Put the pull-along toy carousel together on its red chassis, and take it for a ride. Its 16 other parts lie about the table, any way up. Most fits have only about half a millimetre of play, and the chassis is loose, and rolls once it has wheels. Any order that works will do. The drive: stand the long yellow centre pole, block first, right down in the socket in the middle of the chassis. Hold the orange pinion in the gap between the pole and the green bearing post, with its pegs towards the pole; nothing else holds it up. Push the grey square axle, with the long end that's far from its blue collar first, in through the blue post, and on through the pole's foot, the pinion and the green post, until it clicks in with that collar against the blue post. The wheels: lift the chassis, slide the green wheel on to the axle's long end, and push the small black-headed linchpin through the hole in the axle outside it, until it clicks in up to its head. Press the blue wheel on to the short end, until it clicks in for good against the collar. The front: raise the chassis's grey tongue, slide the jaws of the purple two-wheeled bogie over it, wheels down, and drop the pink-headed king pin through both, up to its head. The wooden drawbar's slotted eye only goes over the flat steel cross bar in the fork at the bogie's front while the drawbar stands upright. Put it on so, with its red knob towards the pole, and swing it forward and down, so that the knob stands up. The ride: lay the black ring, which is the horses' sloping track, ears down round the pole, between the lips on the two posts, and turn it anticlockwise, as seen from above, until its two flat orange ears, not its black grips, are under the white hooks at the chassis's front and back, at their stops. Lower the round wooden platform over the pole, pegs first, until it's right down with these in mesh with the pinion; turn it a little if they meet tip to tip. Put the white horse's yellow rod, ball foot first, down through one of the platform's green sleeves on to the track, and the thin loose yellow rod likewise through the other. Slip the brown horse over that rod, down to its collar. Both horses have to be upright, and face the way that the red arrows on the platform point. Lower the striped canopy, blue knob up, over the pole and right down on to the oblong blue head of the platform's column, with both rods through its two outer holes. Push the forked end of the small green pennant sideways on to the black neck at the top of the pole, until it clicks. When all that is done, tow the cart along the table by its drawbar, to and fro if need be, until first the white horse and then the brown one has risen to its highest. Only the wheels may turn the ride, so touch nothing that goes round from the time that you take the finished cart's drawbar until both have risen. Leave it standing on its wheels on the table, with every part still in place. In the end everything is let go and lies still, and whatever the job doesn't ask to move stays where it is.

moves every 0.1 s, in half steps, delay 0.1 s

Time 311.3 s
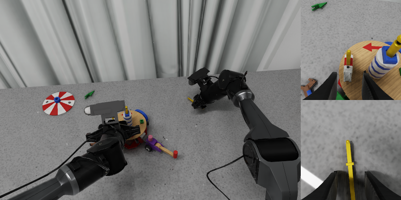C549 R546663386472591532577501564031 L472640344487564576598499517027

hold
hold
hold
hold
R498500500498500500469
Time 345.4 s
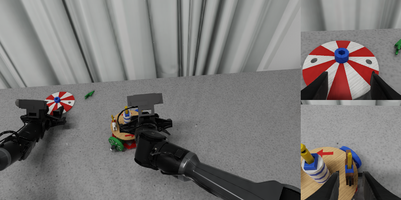C549 R494636349487562577599503514027 L410658378506537593600501493047

L488472525508496499500
L491464509506496499500
L494460501506496499500
L494458499506496499500
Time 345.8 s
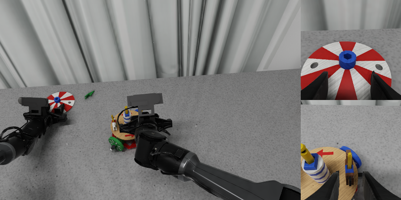C549 R494636349487562577599503514027 L409661382506537593600501494047

L496460498506496499500
L494460497506496499500
L494464497506496499500
L496470498
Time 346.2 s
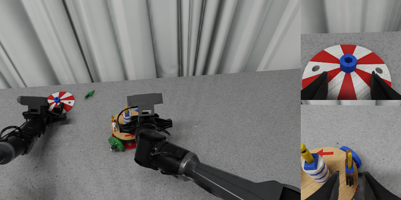C549 R494636349487562577599503514027 L409658382505536593600500494047

L498484498
L500494500
hold
hold
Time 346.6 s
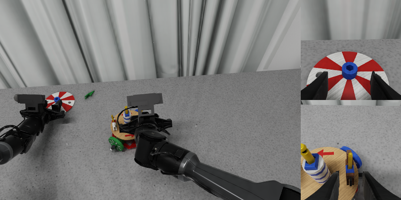C549 R494636349487562577599503514027 L408656382504534594600499496047

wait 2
L501504514
L501510528
L503514536
L504522539
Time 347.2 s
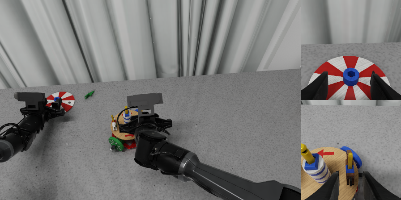C549 R494636349487562577599503514027 L408655385503533594600500496047

L507522533
L512518527
L512514519
L511510513
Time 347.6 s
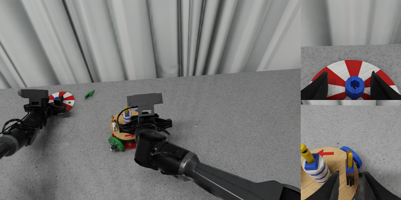C549 R494636349487562577599503514027 L407658391503534594600501497047

L509508507
L510506505
L510504503
L510504501
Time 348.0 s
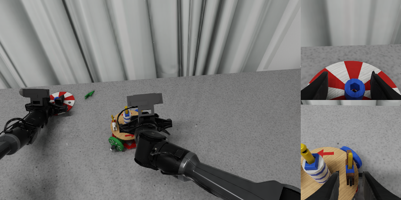C549 R494636349487562577599503514027 L407658391503534594600501497047

L510504501
L510504501
L508504501
L506502501
hold
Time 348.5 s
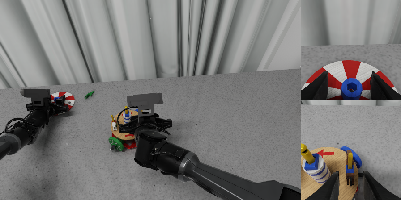C549 R494636349487562577599503514027 L408659392503534594600500496047

hold
hold
L500500500500500500460
L500500500500500500460
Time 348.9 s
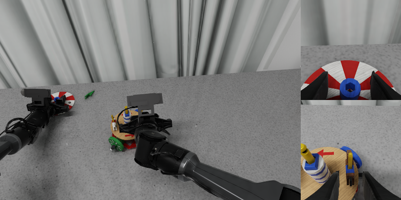C549 R494636349487562577599503514027 L408659392504534594600500496031

L500500500500500500470
L500500500500500500480
L500500500500500500480
L500500500500500500480
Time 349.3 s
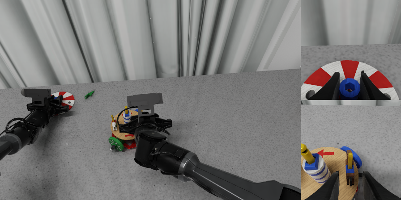C549 R494636349487562577599503514027 L408659392504534594600500496022

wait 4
R524478474490508517500 L498470500
R551456447483516535500 L500440500
R568450434473524552500 L522396496502500502490
R578458437468530559500 L549354494508498503490
R569470444466530561500 L577340489508498503490
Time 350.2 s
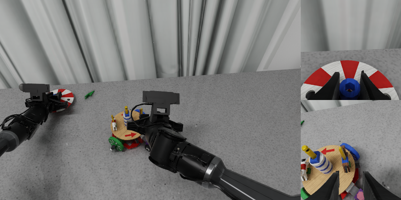C549 R501627341479564574597525506027 L410651392503536593600501496022

R557476447466528563500 L592344482506498503490
R545476450468526565500 L603364471504496504490
R536474453470524567500 L606378464502494504490
R526468456471524572500 L611394454500492504490
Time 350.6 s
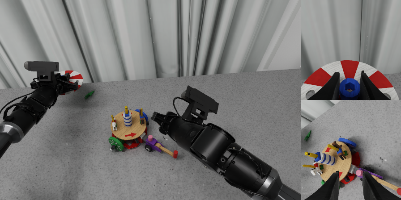C549 R513618330466566567578560480027 L429624389502532595600502497022

R518462461475522574500 L615404448500490504490
R509454465479520574500 L616420437498488504490
R505450468483518575500 L617434429498486504490
R500452474488516569500 L608456422498484504490
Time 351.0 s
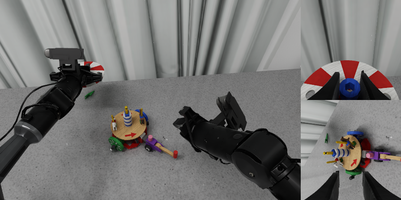C549 R519611323454559566551579465027 L450612382501533594600501499022

R496454480490514563500 L598470419498482504490
R491462489491510551500 L579490423498478504490
R488470495492508541500 L565502426500478504490
R485484507493504530500 L546520438501476506490
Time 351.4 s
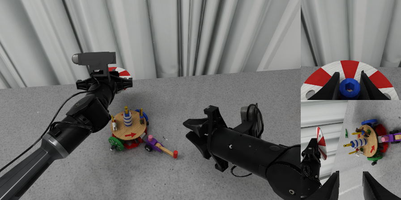C549 R522603317444547568524588459027 L472607368498535593600497503022

R483494514496502520500 L533532447501476508490
R480500520497500514500 L516540459501478512490
R480502522497500510500 L503546468503478514490
R480502522497500510500 L490542479504480516490
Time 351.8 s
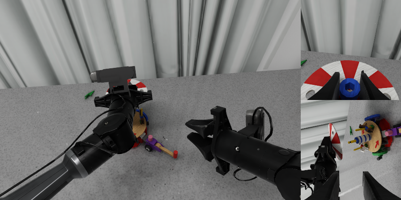C549 R522601315442544568518589458027 L483612357494538592599492510021

R480502522497500510500 L481536486504480516490
R482504520497500508500 L474520494506484519490
R488506517 L470508501506486519490
R493504509 L468502503506486521490
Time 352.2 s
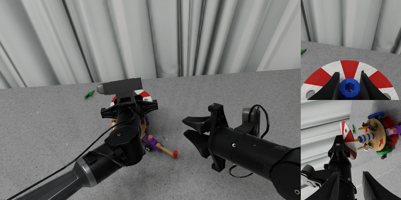C549 R520601317440542568515589457027 L485617354492539592599491512021

R498502504 L467498505506486521490
L467498505506486521490
L469498505508488521490
L474496504506490519490
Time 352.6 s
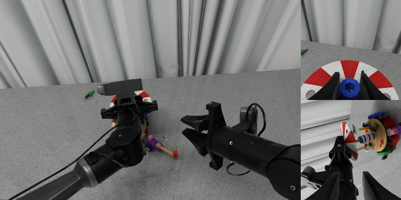C549 R520601318440543568514589457027 L484617355490538592599493514021

L480496502505492513490
L488498501503496508490
L494500501
hold
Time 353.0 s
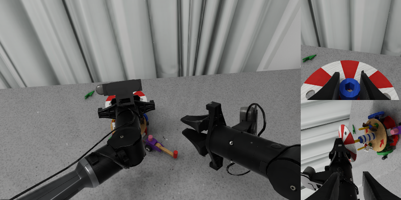C549 R520601318440543568514589457027 L481616355485535593599499517022

hold
hold
hold
L498506500
L498512500
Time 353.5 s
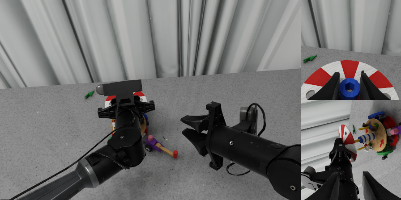C549 R520601318440543568514589457027 L481617355484535593599499517022

L498516500500498500490
L500514502
L500512502
L500510500
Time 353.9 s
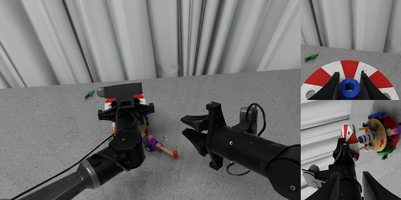C549 R520601318440543568514589457027 L481619355483535592598501517022

L500504500
hold
hold
hold
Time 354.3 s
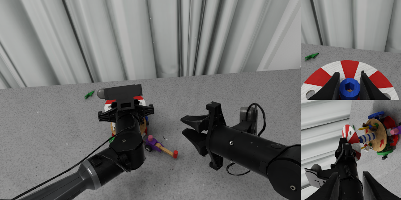C549 R520601318440543568514589457027 L481620355483535592598501518022

L504498502
L504498502502500496490
L504498502
L504498502
hold
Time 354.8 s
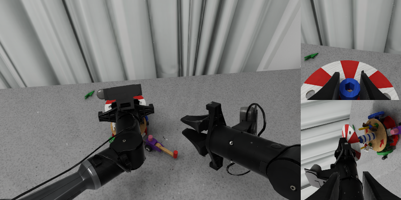C549 R520601318440543568514589457027 L481620355483534592598499518022

hold
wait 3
L500504500
L500510500
L500514500
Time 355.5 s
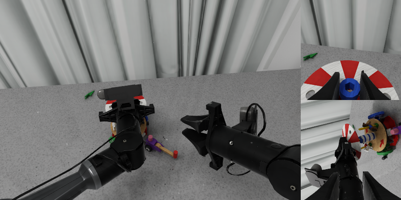C549 R520601318440543568514589457027 L481620355484534593598499518022

L500520498
L500524498
L500520498
L500520498
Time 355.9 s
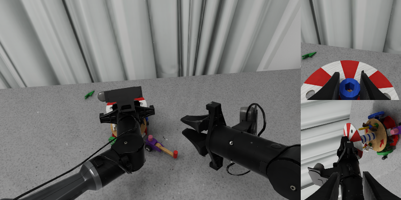C549 R520601318440543568514589457027 L481622355484534593598498518022

L498522498
L498520498
L498520498
L498522498
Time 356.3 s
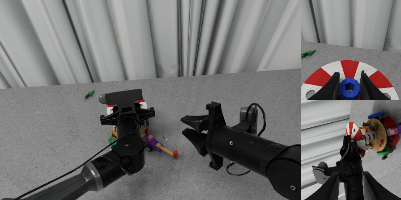C549 R520601318440543568514589457027 L481624355484533593598498518022

L496522498
L496522498
L496522498
L496520498
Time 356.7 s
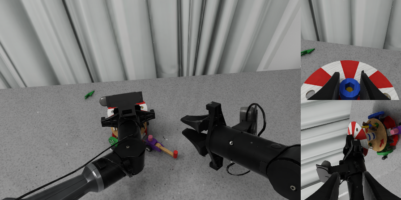C549 R520601318440543568514589457027 L482627355484533593598498517022

L496522498
L496524500
L496522500
L496518498
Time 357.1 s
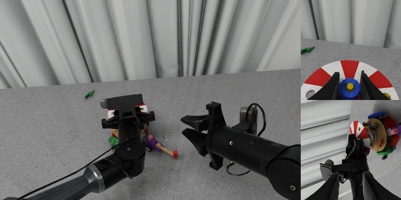C549 R520601318440543568514589457027 L482628355484533593598498517022

L494514497
L494512497
L496510498
L496512498
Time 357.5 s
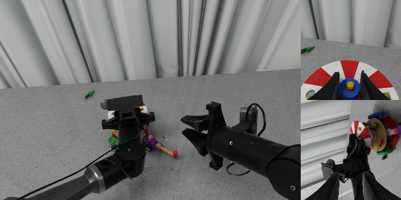C549 R520601318440543568514589457027 L482629355484533593598498517022

L496510498
L496510498
L496508500
hold
hold
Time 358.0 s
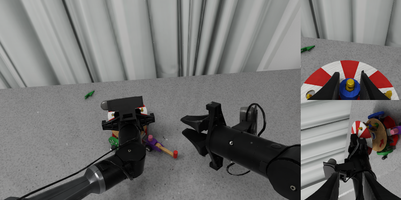C549 R520601318440543568514589457027 L481630355484533593598499517022

L496500500498498500522
L498500500498498500522
L498500500498498500517
hold
L498494500
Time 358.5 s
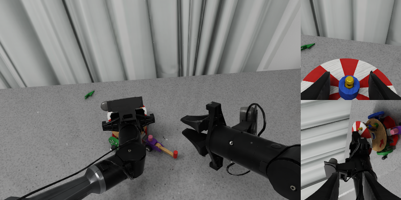C549 R520601318440543568514589457027 L481631355484535592598499518042

L498494502
L498494502
L503484468
L508474434
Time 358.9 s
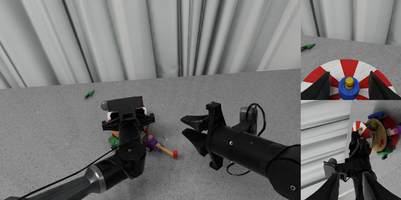C549 R520601318440543568514589457027 L481630355483535592598499518042

L478448418487498507500
L441426418472498516500
L403444437456502524486
L388468449445508525486
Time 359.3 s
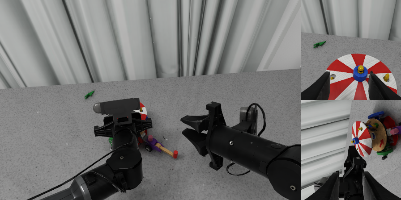C549 R520601318440543568514589457027 L475619341480544587598507519036

L385504461440518523493
L386528469438524520500
L398546470439532512500
L408560469441538507500
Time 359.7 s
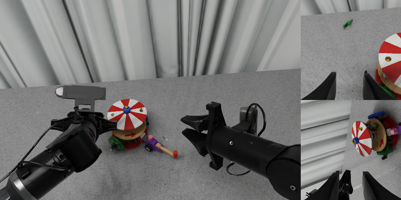C549 R520601318440543568514589457027 L454618335478567571597523509029

L426570473444542497500
L440572476449544487500
L461568490458546476500
L474564502467546467500
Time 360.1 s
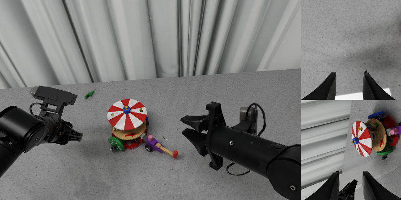C549 R520601318440543568514589457027 L437626329489586549596522483029

L490552541486546457500
L499542578503544450500
L502534631523534448500
L500522673543522450500
